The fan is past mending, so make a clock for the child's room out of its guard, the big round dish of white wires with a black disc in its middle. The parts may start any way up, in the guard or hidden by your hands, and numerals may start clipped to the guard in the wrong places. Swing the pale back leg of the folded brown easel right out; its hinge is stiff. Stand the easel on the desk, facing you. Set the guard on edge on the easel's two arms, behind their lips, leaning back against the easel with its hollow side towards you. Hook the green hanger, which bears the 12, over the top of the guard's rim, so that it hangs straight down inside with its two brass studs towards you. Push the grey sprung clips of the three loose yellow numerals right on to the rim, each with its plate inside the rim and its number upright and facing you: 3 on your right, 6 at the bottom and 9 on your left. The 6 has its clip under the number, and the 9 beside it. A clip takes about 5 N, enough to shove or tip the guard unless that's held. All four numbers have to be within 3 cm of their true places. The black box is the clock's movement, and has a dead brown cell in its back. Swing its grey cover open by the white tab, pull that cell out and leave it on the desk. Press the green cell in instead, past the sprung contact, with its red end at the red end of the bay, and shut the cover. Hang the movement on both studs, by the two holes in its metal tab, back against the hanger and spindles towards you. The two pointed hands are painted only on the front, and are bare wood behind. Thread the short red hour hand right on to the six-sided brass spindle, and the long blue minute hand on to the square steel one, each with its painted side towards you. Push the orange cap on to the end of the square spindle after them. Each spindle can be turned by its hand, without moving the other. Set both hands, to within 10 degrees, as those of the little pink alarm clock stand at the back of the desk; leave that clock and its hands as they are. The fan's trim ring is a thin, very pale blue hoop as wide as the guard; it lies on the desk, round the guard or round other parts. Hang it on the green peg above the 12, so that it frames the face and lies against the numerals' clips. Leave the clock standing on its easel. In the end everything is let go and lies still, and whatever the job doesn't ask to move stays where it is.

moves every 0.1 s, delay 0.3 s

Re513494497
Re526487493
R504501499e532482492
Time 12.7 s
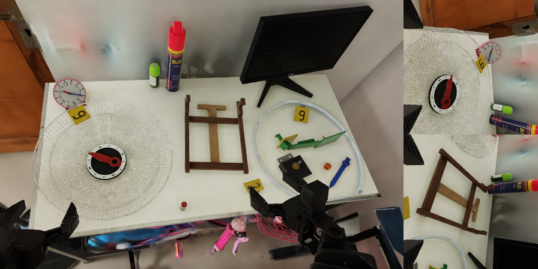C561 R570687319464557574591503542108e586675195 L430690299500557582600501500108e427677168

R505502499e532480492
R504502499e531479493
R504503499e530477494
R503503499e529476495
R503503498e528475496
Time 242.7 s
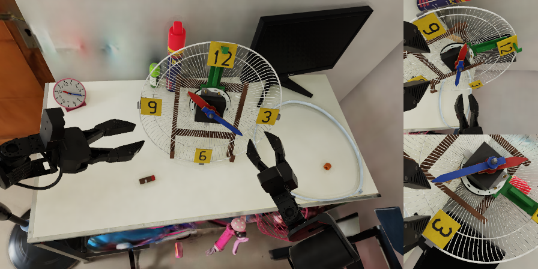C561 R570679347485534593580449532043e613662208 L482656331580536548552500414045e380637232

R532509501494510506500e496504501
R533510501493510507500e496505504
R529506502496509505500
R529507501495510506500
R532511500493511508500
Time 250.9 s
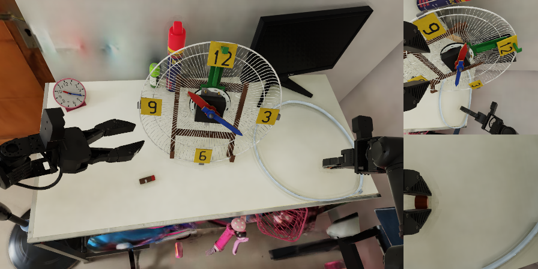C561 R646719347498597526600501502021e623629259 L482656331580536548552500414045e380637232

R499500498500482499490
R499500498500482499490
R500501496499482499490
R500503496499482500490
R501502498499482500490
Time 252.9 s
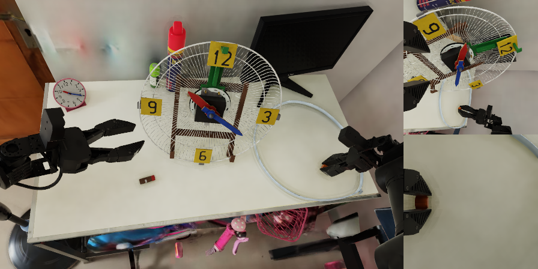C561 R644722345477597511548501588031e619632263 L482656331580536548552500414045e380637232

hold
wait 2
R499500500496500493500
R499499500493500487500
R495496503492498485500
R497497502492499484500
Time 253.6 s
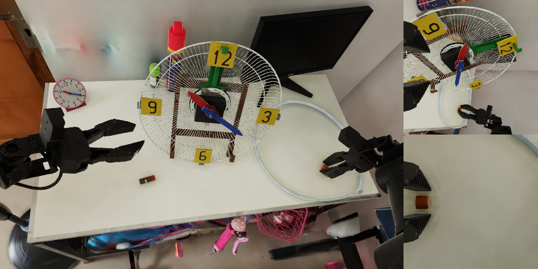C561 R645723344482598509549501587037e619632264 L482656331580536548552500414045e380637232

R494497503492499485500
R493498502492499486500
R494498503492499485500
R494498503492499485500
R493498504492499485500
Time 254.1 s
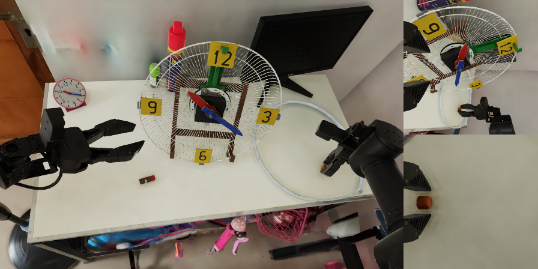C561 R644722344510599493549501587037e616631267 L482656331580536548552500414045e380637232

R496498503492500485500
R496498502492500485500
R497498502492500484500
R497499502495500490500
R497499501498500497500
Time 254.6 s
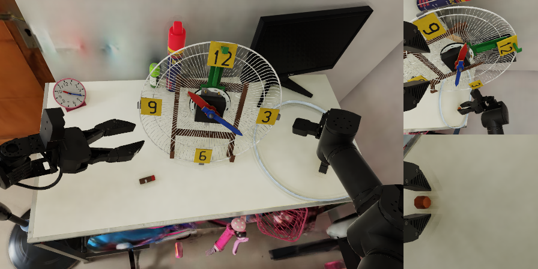C561 R643721345537591479548501588037e605634276 L482656331580536548552500414045e380637232

R503498499
hold
hold
hold
hold
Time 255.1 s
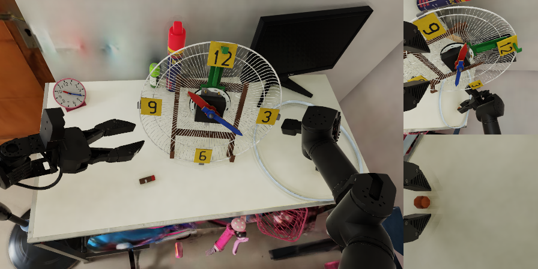C561 R642721346544586475548501588037e598636281 L482656331580536548552500414045e380637232

R500502499
R500505499
R500506499
R499504498500500501462
R499502499500500501462
R501501499500500500472
R500501499500500500479
R500501500500500500479
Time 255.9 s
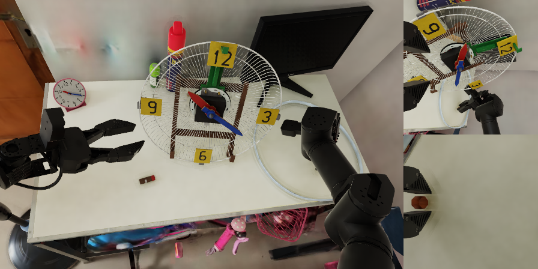C561 R642722346544586475548501588021e597637281 L482656331580536548552500414045e380637232

R500500499500501500479
R500500499
hold
hold
hold
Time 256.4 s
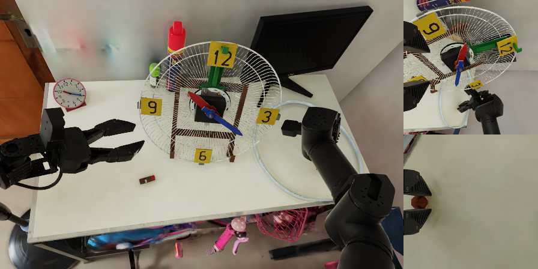C561 R643723345544586475548501588021e599636280 L482656331580536548552500414045e380637232

R498482500500499501490
R497463501500498502490
R495465504501492507490
R488478503501488511490
R485486501501487513490
R484488502501486513490
R485488501500486513490
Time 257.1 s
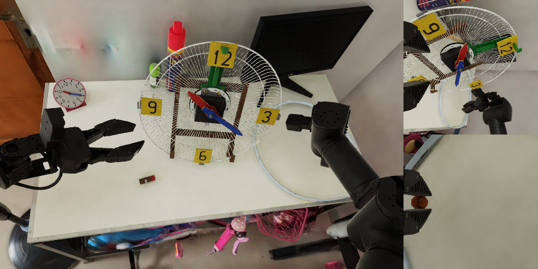C561 R639711346538590479539505592021e608630276 L482656331580536548552500414045e380637232

R484489500500487513490
R482488500500487512490
R480487500500486512490e510486492
R476486499500486512490e508486494
R475485498500486511490
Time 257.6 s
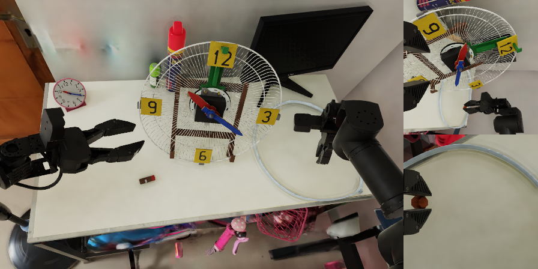C561 R629706346520597486513512598021e617624269 L482656331580536548552500414045e380637232

R471485497500485511490
R470486497499485511490
R469485497500485510490
R468485497500486509490
R477489497500490506490
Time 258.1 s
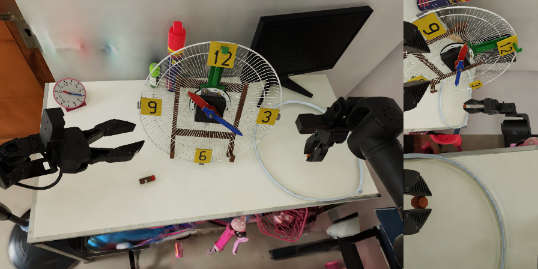C561 R615699344502599487484513598021e621620266 L482656331580536548552500414045e380637232

R477489497501491505490
R470487495501489505490
R469486496501489505490
R469486497501489505490
R467485497502488504490
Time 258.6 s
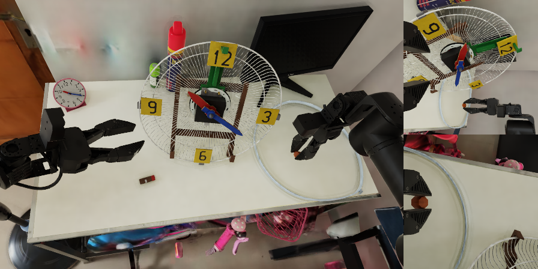C561 R601693343493599487463509592021e621619266 L482656331580536548552500414045e380637232

R465484497503487504490e499492503
R465483497503487504490e499491503
R467483497504488503490
R466484498504488504490
R465484498505488504490
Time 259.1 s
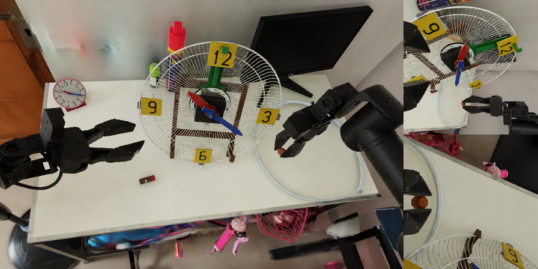C561 R585686341488599488444503583021e620617267 L482656331580536548552500414045e380637232

R466483500506488504490
R467483500506488503490
R468484501507489504490
R465484502509488505490
R473487502507490504490
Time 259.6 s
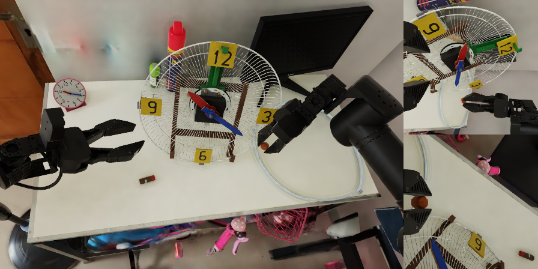C561 R568678340484599494429493570021e619615268 L482656331580536548552500414045e380637232

R472487502507490505490
R468486504508489506490e496494505
R474489502507491505490e497494505
R474490502507491505490
R470490503508489506490
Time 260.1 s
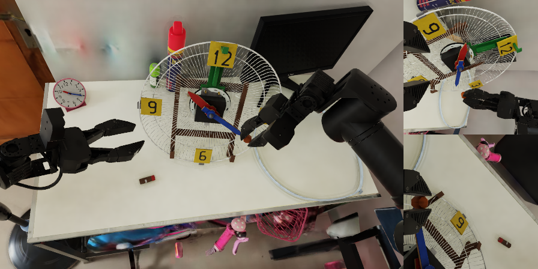C561 R553671342475597504418477553021e618614270 L482656331580536548552500414045e380637232

R475492502506491505490
R479494502505493505490
R480494503505493506490
R480495502505493505490
R485497502504495504490
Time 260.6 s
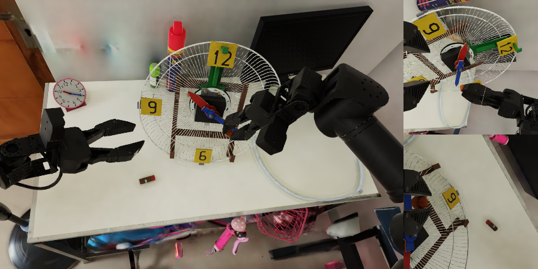C561 R540667343465593510414464537021e616614273 L482656331580536548552500414045e380637232

R491499500502497502490
R494501503501498501490
R493501505501498502490
R493501505501498502490
R495501504501498502490
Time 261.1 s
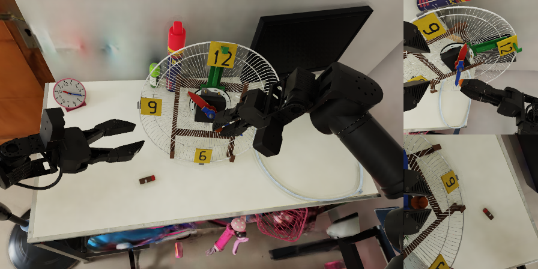C561 R534665344459590512414457528021e614614275 L482656331580536548552500414045e380637232

R494501504502498502490
R494501504
R494501504501498501490
R496500503
hold
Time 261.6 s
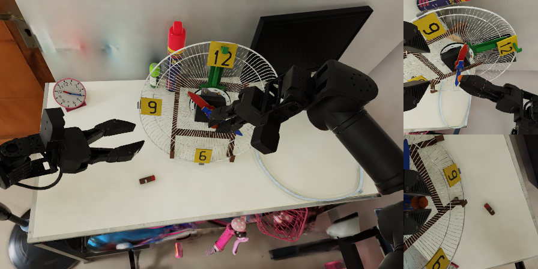C561 R531666347456589513414454524021e612615277 L482656331580536548552500414045e380637232

hold
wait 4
R501501502
R501502504
R501502506
R501502506499500500490
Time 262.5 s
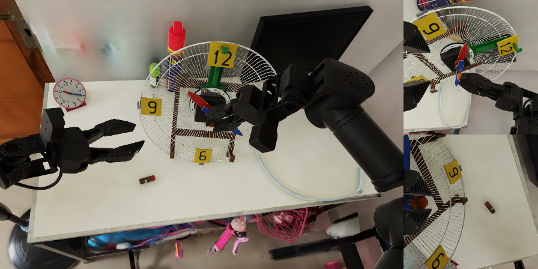C561 R530666348455588513414453522021e610615278 L482656331580536548552500414045e380637232

R501501504
hold
hold
hold
R500499501
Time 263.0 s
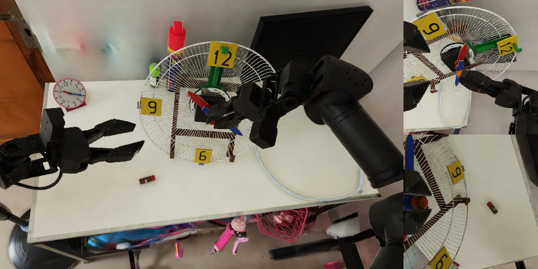C561 R530666350455588513415453523021e609615279 L482656331580536548552500414045e380637232

R500499502
R500500503
R500501503
R500502504
R500502504
R500503505
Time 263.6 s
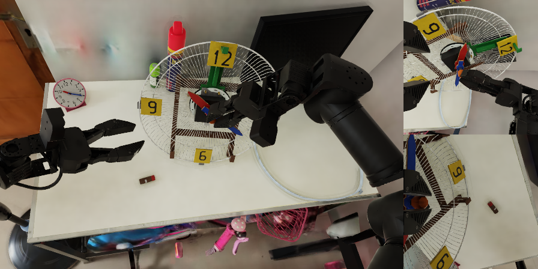C561 R530666351455588512415453523021e608615280 L482656331580536548552500414045e380637232

R500503506
R500503506
R500501504
hold
hold
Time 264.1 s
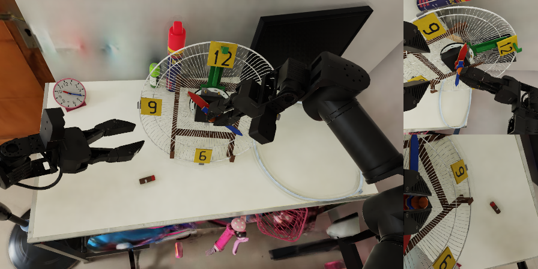C561 R530667353455588512414453523021e606616281 L482656331580536548552500414045e380637232

hold
R500500501500500500517
R500500501500500500517
R500500500500500500515
R500500499500500500507
hold
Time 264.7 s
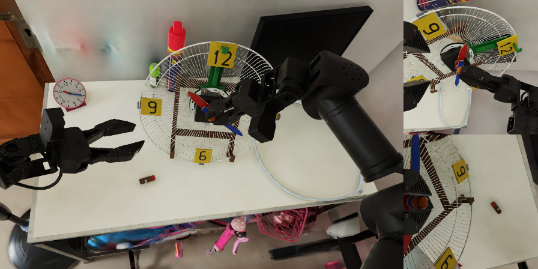C561 R530668354455588512415453523031e605616282 L482656331580536548552500414045e380637232

hold
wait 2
R506486489
R511472478
R515484474502495497500
R516506472502490494500
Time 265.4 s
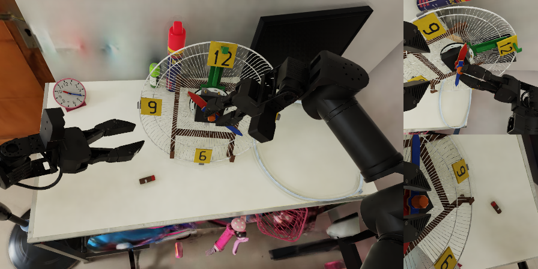C561 R531666352455589512414454523037e607615281 L482656331580536548552500414045e380637232

R513513478501492495500
R513520484501492494500
R514527485502490493500
R513529485501490494500
R516529488501490494500
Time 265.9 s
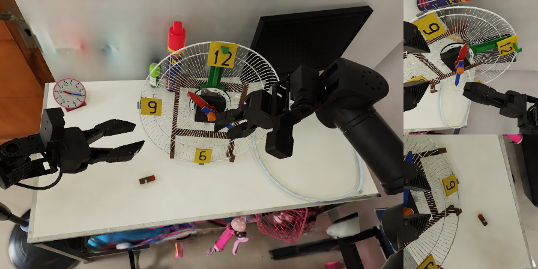C561 R538666341461591510409460511037e613614275 L482656331580536548552500414045e380637232

R520530490502489493500
R518528491502490494500
R519526493502490494500
R522526496502489494500
R522524497502490495500
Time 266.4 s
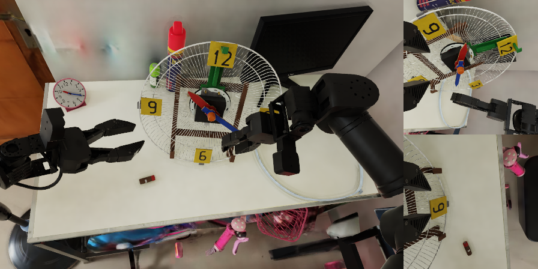C561 R546680335470595507405471492037e613616275 L482656331580536548552500414045e380637232

R524523498502491495500
R526523499502490495500
R526523500502489495500
R527521499501489495500
R527520498501490495500
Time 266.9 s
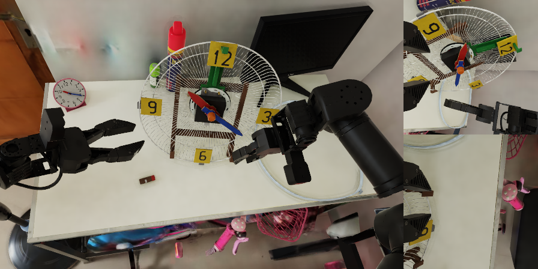C561 R560693333480598507406482472037e612619275 L482656331580536548552500414045e380637232

R527519498501490496500e506494496
R530517497501488495500
R534514498501488493500
R529512497500490494500
R517507497500494496500
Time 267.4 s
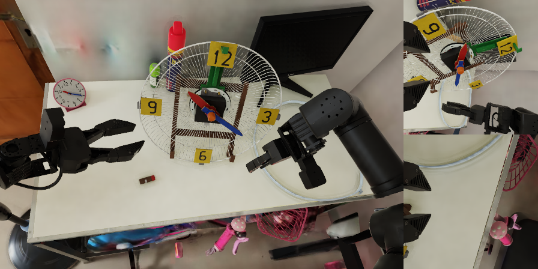C561 R575703333487599506412491454037e612620275 L482656331580536548552500414045e380637232

R514504499499495497500e502487500
R516504502499495497500e500485502
R520503503499495495500
R514502501499496497500
R509502501500497498500
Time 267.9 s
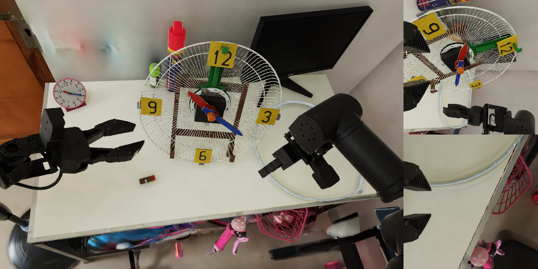C561 R585708332494600503418497443037e614616274 L482656331580536548552500414045e380637232

R508502501500498498500
R508502501500498498500e499491501
R506501501500498499500e499490502
R508500502500498498500
R508501502499498498500
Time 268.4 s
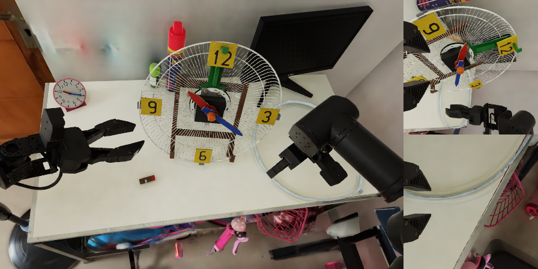C561 R590709333497600502421499439037e615614274 L482656331580536548552500414045e380637232

R504501500
hold
hold
hold
hold
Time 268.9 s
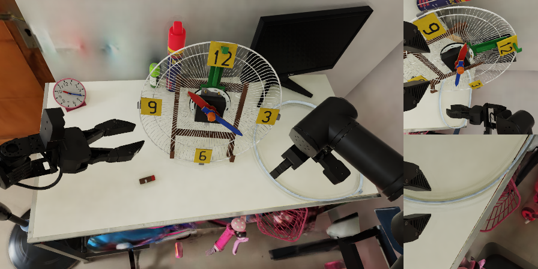C561 R593709333499600501423500437037e614612274 L482656331580536548552500414045e380637232

R500512501
R500522500501499500500
R501523497
R501519496
R501516498
R499515498e495500505
R500512499e495499505
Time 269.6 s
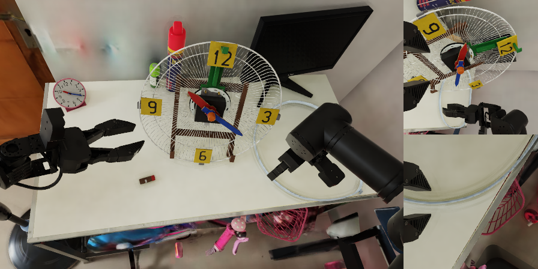C561 R593716333499600502423501436037e614614275 L482656331580536548552500414045e380637232

R502506501
R501505501
R500506500
R501508499
R500508499
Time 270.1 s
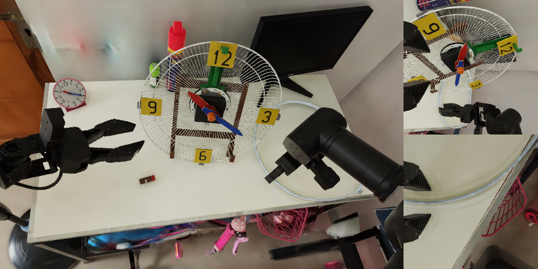C561 R593721333499600502423501436037e613615276 L482656331580536548552500414045e380637232

R500508499
R500505499499500500462
R500503499499500500462
R501501500500500500472
R499502498500500500491
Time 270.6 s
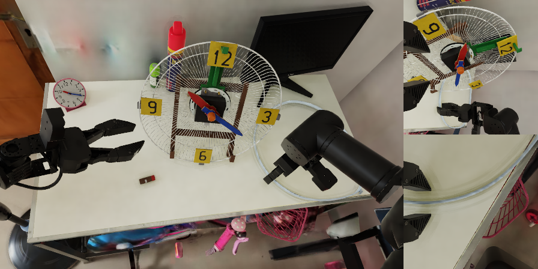C561 R593724333499600502423500436028e612616276 L482656331580536548552500414045e380637232

R499502497500500500494
R498502497499499500494
R499502497499500500494
R499502498
R499502497
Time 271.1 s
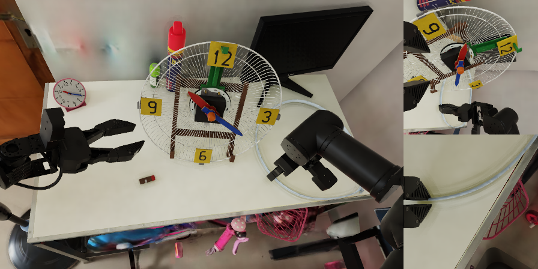C561 R593724334500600502423501436006e612616277 L482656331580536548552500414045e380637232

R499502497
R499502497
R499502497
R499502497
R499502498
R499502498
R499502498
R499502498
R499502498
R499502498
R499502498
R499487497
R498472497
R499467502
R502467506504506498495
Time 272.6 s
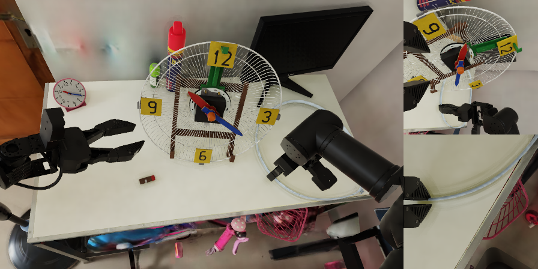C561 R593723332500600501423501436006e612615276 L482656331580536548552500414045e380637232

R506467506507511496495
R507473509509514495495
R509482509509516495495e506493494
R510488507507517495495e504493496
R512486508507518494495
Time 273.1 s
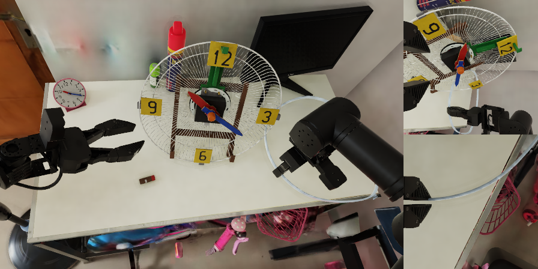C561 R594708334506599508416510447006e615611274 L482656331580536548552500414045e380637232

R508486508506518495495
R507486507506518495495
R506486507506519495495
R505486505505518496495
R502485505505518497495
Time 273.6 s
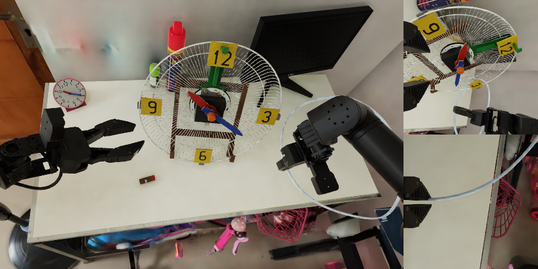C561 R597702336520597515405523478006e617610271 L482656331580536548552500414045e380637232

R500483505505518497495
R496482505505518498495
R493481505505518499495
R491479505505518500495 L491497495
R489478506505518501495 L482493489
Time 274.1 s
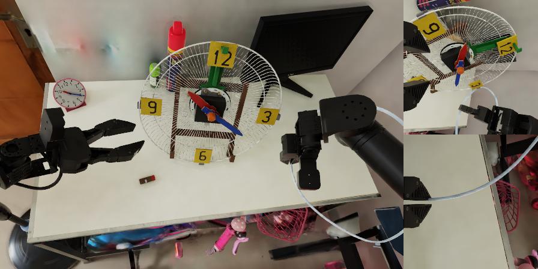C561 R597694338531594515405529513006e619609269 L482656331580536548552500414045e379636230

R486477506505518502495 L478491487
R484476506506518503495 L479492486
R482475506507518504495 L479492486
R481474506506517505495 L478492486
R480474506507516505495 L479492487
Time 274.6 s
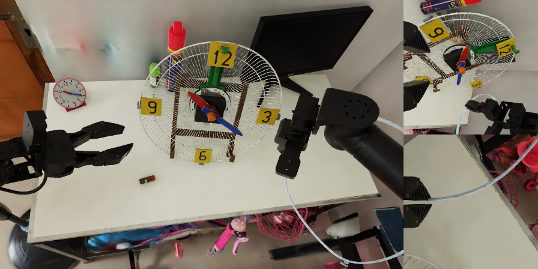C561 R591684341533594511415525546006e620608268 L474653326580536548552500414045e375632224

R479473508508516506495 L479492487
R477473507508516506495e498487502 L479492486
R478472507508516506495e496485503 L478492486
R478472507508515506495 L487496492
R478473508508515507495 L497499498
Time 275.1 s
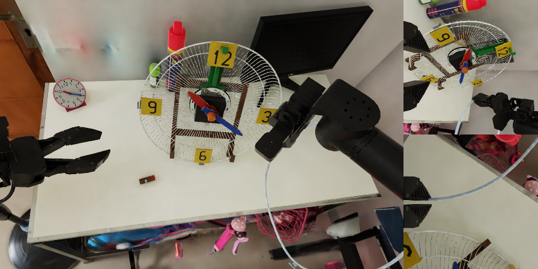C561 R581673343527595512433510573006e620605268 L463649319580536548552500414045e372625214

R477473508509515508495
R478472508510515508495
R479473509510514509495
R479473509510513509495
R481473510511513509495e495486503
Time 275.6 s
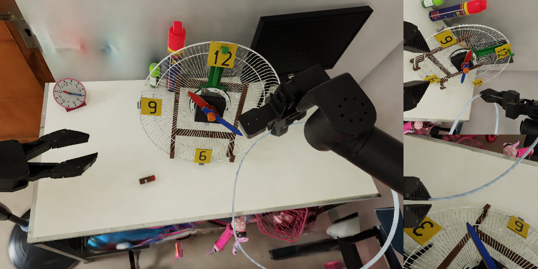C561 R571660347520596519457491590006e618600270 L459648317580536549552501414045e370622210

R481473510511512509495e495485503
R485473510511512509495
R485474511512511510495
R486475510513511510495
R488477510513510510495
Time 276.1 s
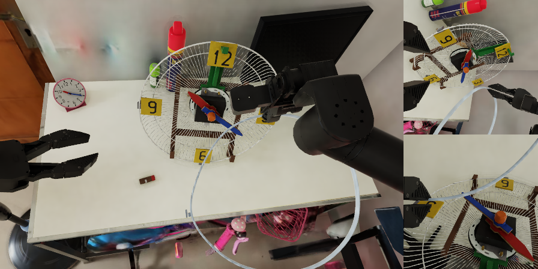C561 R562648352510594533483469594006e615597272 L460648317580536548552500414045e370622210

R489478510513509510495
R491478510513509511495
R492479509514508510495
R493480509515507510495
R494481509515506510495
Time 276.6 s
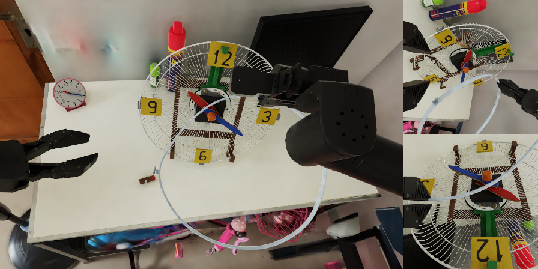C561 R557637357502585553509447584006e614598273 L460648317580536548552500414045e370622210

R496481509515507510495
R497482509515507509495
R499482508515509508495e502475494
R500480506512508506495e500474496
R501476506514508506495e500485498
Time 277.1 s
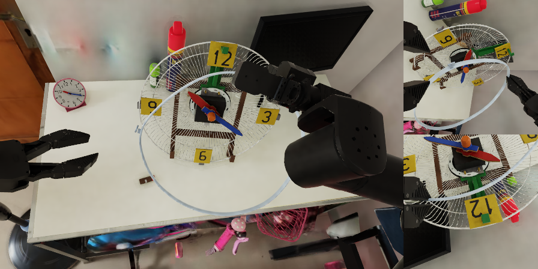C561 R554629363495568573526430567006e615603274 L460648317580536548552500414045e370622210

R500475506515507506495e500495499
R500479506513505506495
R500488504507503504495
R501497505504502502495
R501499507504502502495
